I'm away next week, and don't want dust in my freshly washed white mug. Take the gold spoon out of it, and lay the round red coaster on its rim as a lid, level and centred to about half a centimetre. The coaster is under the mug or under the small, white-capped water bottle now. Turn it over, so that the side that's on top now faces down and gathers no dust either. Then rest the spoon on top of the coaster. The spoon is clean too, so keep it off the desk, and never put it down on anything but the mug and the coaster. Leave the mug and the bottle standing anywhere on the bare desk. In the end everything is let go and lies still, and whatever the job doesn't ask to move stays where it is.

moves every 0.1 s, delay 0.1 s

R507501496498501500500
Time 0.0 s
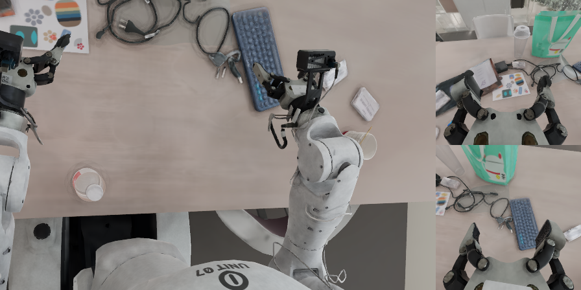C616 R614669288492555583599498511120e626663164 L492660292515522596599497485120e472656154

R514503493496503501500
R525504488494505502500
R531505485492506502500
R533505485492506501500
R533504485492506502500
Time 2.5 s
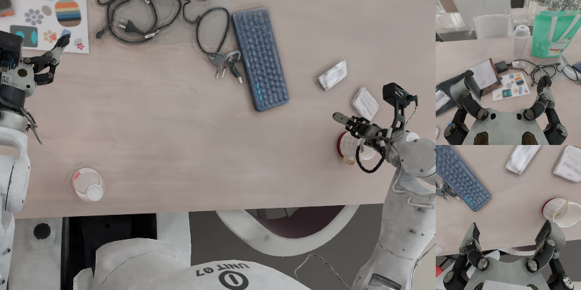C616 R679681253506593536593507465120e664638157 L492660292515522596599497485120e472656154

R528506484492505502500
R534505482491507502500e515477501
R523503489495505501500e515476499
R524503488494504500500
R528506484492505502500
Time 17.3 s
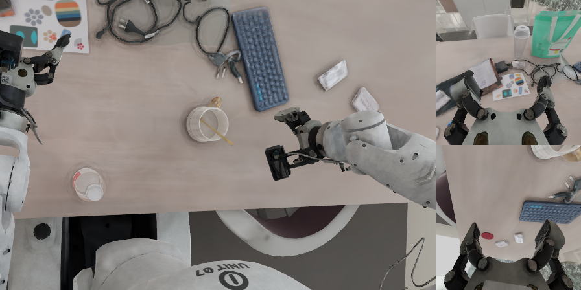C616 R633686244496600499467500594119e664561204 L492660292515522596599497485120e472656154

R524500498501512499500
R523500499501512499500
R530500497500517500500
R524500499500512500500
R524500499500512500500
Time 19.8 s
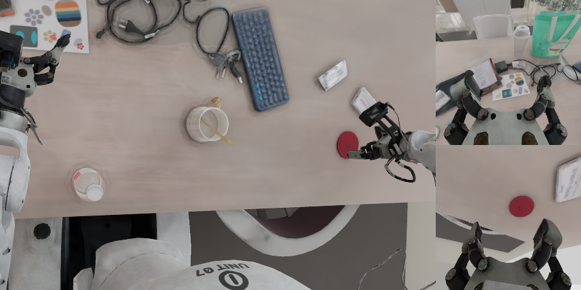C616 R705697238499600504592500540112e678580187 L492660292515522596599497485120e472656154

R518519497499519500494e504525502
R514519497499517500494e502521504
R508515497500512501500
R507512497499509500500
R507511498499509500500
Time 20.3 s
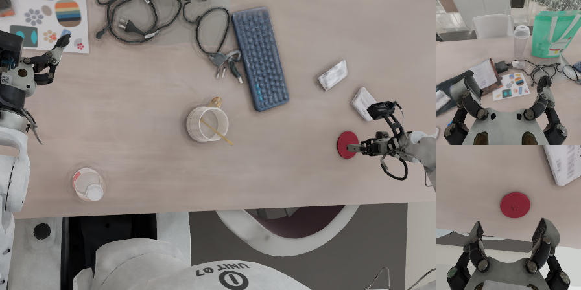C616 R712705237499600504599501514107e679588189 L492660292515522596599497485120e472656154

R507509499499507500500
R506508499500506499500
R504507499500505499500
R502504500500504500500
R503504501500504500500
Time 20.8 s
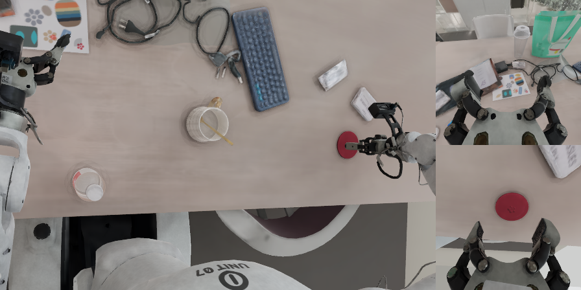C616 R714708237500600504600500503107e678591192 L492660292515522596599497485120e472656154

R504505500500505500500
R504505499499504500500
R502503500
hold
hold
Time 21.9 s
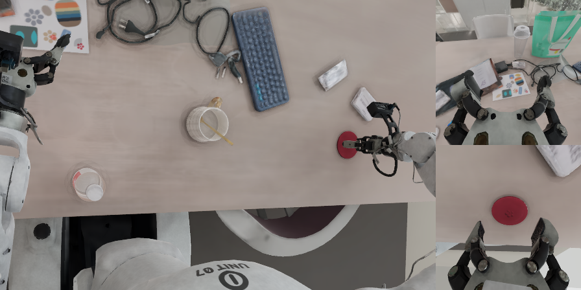C616 R715714236500600503600500498103e676594197 L492660292515522596599497485120e472656154

R500509500
R500509499
R500508499
R500508499
R500507500
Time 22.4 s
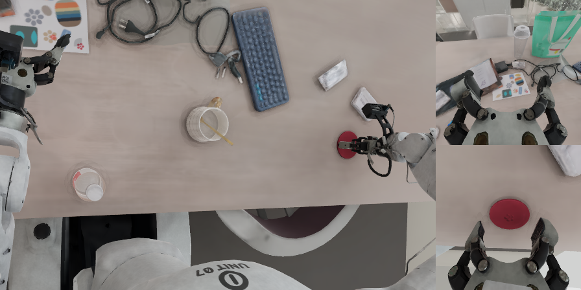C616 R715718236500600503600501498103e675597199 L492660292515522596599497485120e472656154

R500507500
R500506500
R500503500e497500507
Re498498505
R502500499500500499460
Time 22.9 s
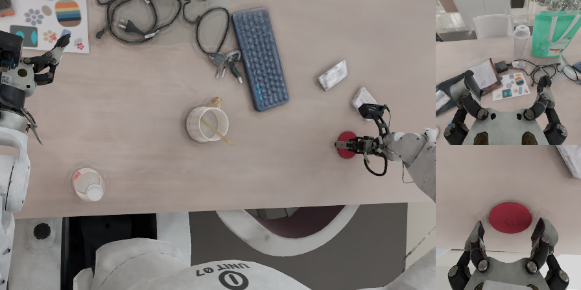C616 R715720236499600503600501498103e674599201 L492660292515522596599497485120e472656154

R501500500500500499460
R500500500500500500460
R499500500500500500460
R500500500500500500460
R500500500500500500460
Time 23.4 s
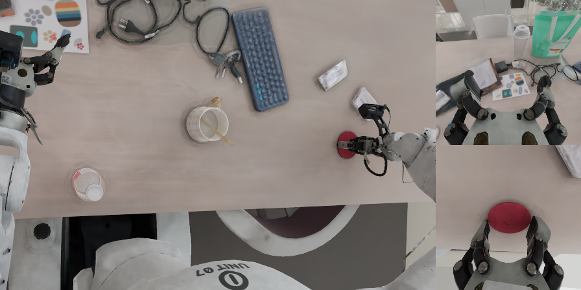C616 R715720236500600503600500498081e675598201 L492660292515522596599497485120e472656154

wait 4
R501495500
R501489500
R495478501502499500490 L503500499499501498500
R490469503503498501490 L505500499497502496500
R479469508505497504490 L508499499496504494500
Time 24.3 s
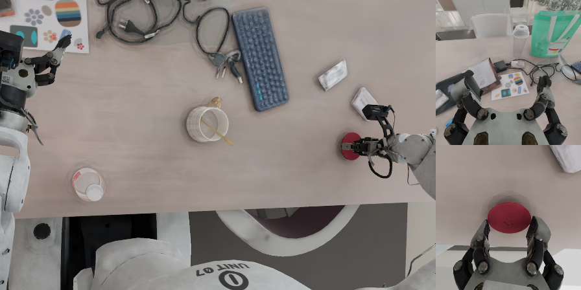C616 R714712235500600503600500500081e677592195 L493661291517525595598494484120e472656154

R473472511507496505490 L510497499495505492500
R470475510507496506490 L510497498495505492500
R470475511508496505490 L510496498495505493500
R471475511508495505490 L511497498494505492500
R471475510507494505490 L511496499495506492500
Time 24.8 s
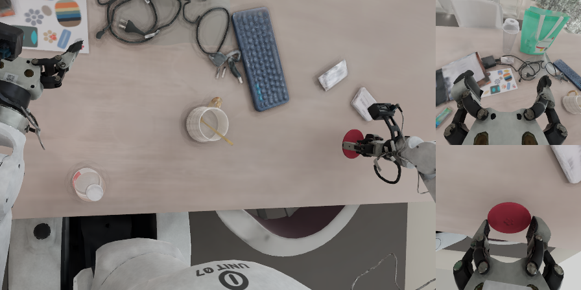C616 R700700239491599514599508508081e679582183 L499661290531531590594477476120e471657157

R482483506504496502490 L506497500497504495500
R481484504504496502490 L505499499496503495500
R474481505506495504490 L509500498495504493500
R471477507506495505490e495479491 L510499499495505492500
R482485504504497503490e497489492 L506500500496503495500
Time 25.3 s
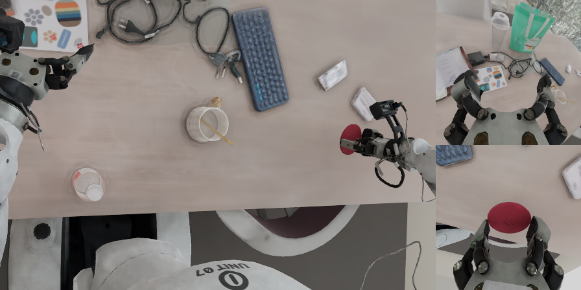C616 R688691242484596522598512517081e677571181 L504660289543534584588462470120e471658160

R481484505505496503490 L506500500496503495500
R474480505506495504490 L510500498494505493500
R470477507506494504490 L510500498494505492500
R481485504504496503490 L505499500497503495500
R481485504504496503490 L506500500496503495500
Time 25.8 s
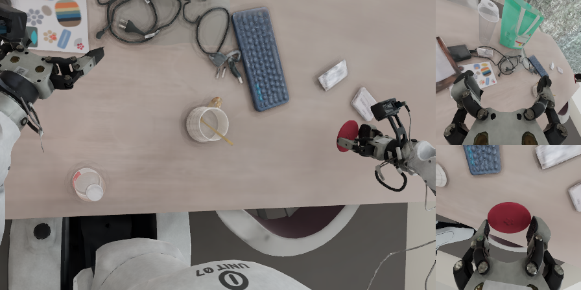C616 R677682245476593530595516525081e674564177 L509660288552536577581451468120e471658164

R475481505505495503490 L510500498494505493500
R470476507507494504490 L510500499494505492500
R481484504504496503490 L505500500496503495500
R480488504504496503490 L506500499496503495500
R472486506506495504490 L510499498495505492500
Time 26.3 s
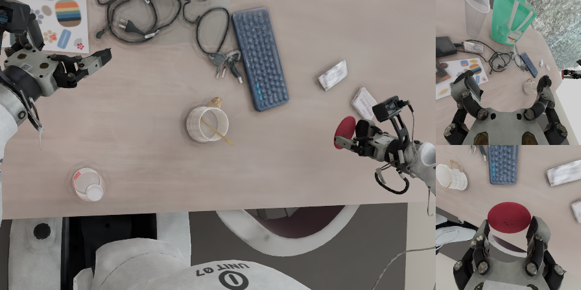C616 R665674248469588535592519534081e672559174 L514660286563536569572439467120e471659168

R466483507507494505490e500499487 L510500499494505491500
R479489504505496503490e501501490 L505500500496503495500
R477493505505496504490 L506500500496503495500
R469494507507494505490 L510500498494505493500
R462493508508493506490 L511500498493505492500
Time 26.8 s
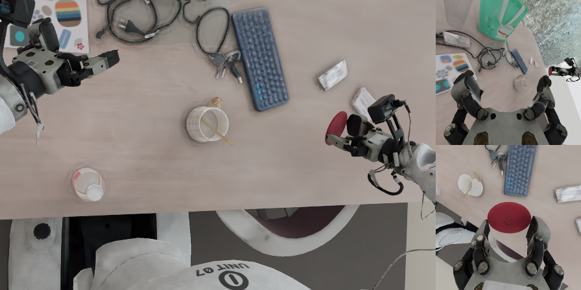C616 R651669251459581541587521544081e672559171 L518660285573533560560427468120e472659172

R475495506505495504490 L507500500496503494500
R476495506505495504490 L508500500496503494500
R468494508507494505490 L511500498495505493500
R462493508508493506490 L512500498494506492500
R474494505506495504490 L508500499496503494500
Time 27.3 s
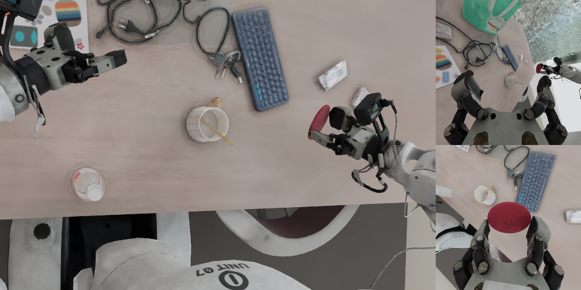C616 R636666254449573546580522555081e674563170 L523659284581529551548417470120e472659177

R475494506506495504490 L507500499496503494500e494498505
R468494508507494504490 L511499497494505492500e491498508
R462493508508493506490 L511502498493506493500
R474494505505495504490 L507501499496504496500
R475495505505496504490 L507500499496503495500
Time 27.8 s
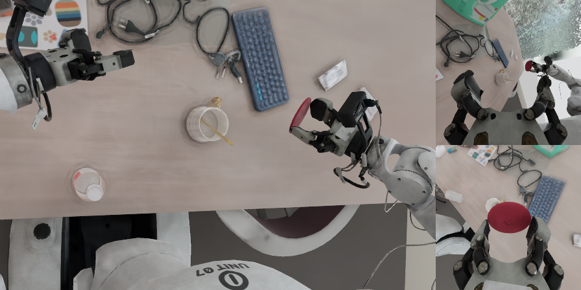C616 R622663257440564548574521564081e677570170 L528659283587523542536410475120e471659180

R468495506507494505490 L511499497494505492500
R462494506508493506490 L513501498493506491500e492497510
R475495505505496504490 L508501500496503495500e487496506
R474494504505495504490e505525500 L506503499496503496500
R468494506507494505490 L510500497494505493500
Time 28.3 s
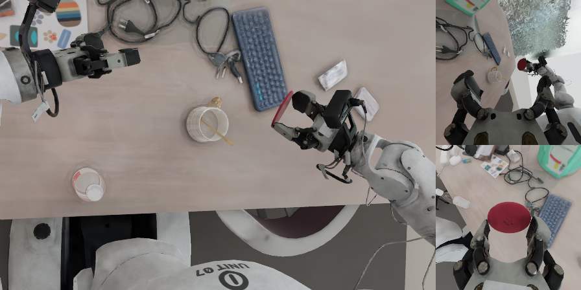C616 R609661260432555548566518573081e680581171 L532658282593515534523405481120e469658184

R462492508508493507490 L512500497493506492500
R475494505505495504490 L508500499496504494500e493497508
R476494505505496504490 L509500499496504494500e491496507
R469494507507494505490 L511502497494505494500
R463493508508493506490 L513500496494506492500
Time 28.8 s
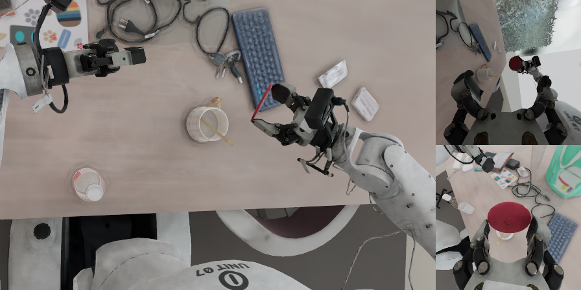C616 R593659263422543546556514581081e681598173 L537658281597506524509401489120e469657188

R476494506506496504490 L509499498496504495500
R476493506506496504490 L512499497496503495500e495497506
R470492508507494505490 L517496494494505492500e496497506
R464491508508493507490 L519500492493506493500
R476494506505496504490 L513499496496504495500
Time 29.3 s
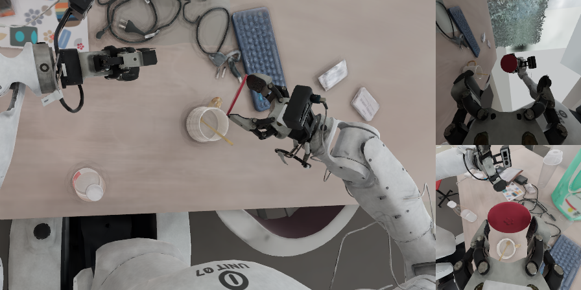C616 R578656267415531543547508588081e677617176 L544657278599496516496400499120e469656191

R479495505504497503490 L512498495497503495493
R478495506505496503490 L513497495496503495493e499498505
R478495504505496504490 L514497494496504495495e497498506
R482496504504497503490 L510500496497504497500
R485496503503497503490 L508500497497503497500
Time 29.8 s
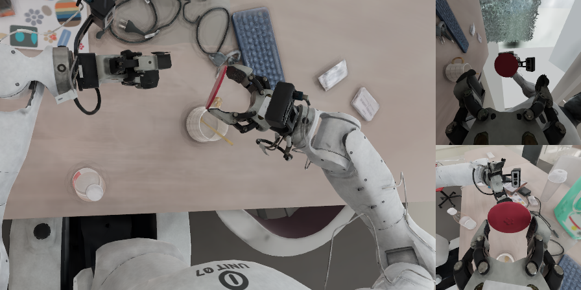C616 R568654269411523539541503591081e671629181 L550655276599489511488401505114e471656193

R489497503503498502490 L507498498498502497500
R491497503 L506499498498501498500e496498503
R492497502502498501490 L506499498498501498500e493497503
R493498502502498501490e492511502 L505501497
R493498502e492510502 L504500498499501499500
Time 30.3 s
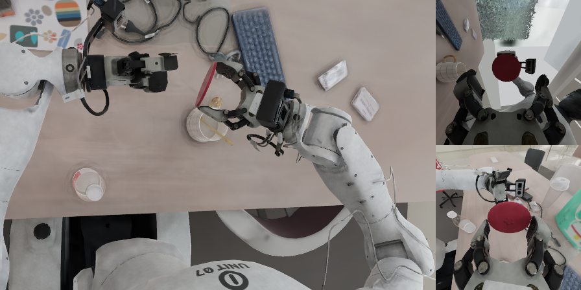C616 R563653270409520537538501593081e668633183 L553655275598485509484402509114e470656195

R493498502501499501490 L503499499499501498500
R495499502 L504500499
R497499501 L503500499e495498503
Le494498503
hold
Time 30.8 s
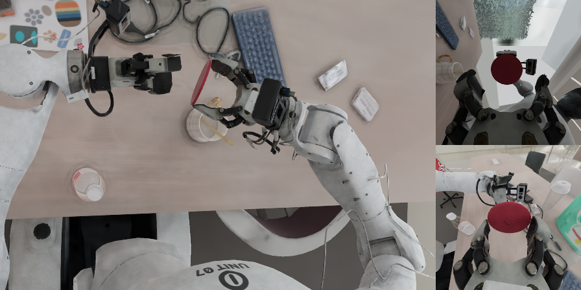C616 R561653270409519537537501593081e666636184 L555654274598483508482402510114e470656195

hold
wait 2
L506499497
L513498493500501500500
L516497490499502499493
L514497492499501499493
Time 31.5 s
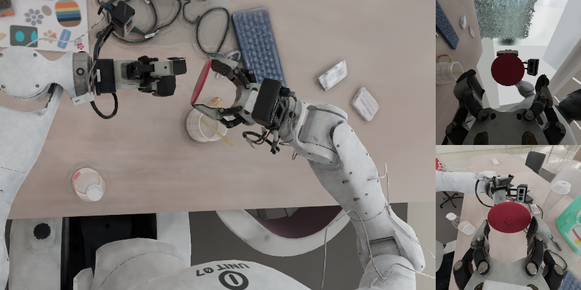C616 R561653270409519536537500593081e666636184 L558654272598483507482402510111e471656195

L512499493
L510499494
L508499495
L508498496
L506499497
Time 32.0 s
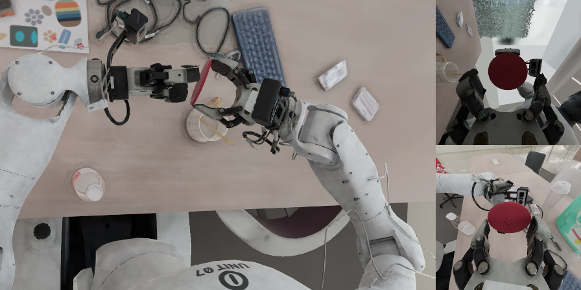C616 R561653270409519536537500593081e666636184 L562653270598483508482402510107e472657193

L506499497
L506499497
L505499496
L503500498500500500460
L502500499500500500460
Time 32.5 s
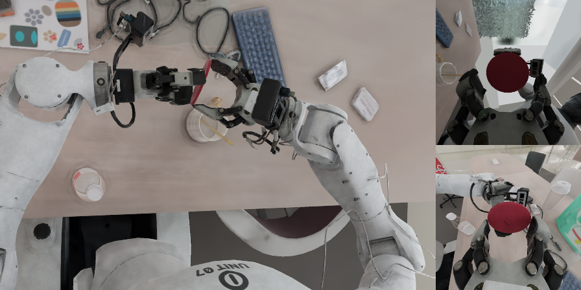C616 R561653270409519536537500593081e666636184 L564653269598483508482402510095e473657193

L502500499500500500460
L501499499500501499460
L501499499500501499460
L501499499500500500460
hold
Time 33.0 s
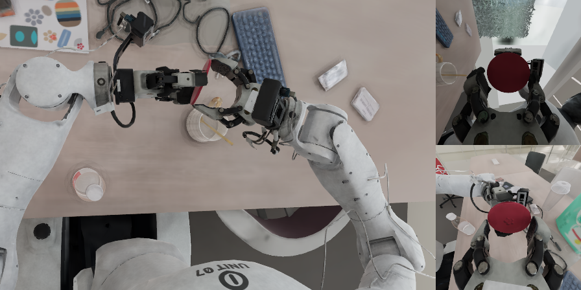C616 R561653270409519537537500593081e666636184 L564653269598483508482402510085e473657193

hold
hold
hold
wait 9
R500501500500500501522
R500501500500500501522
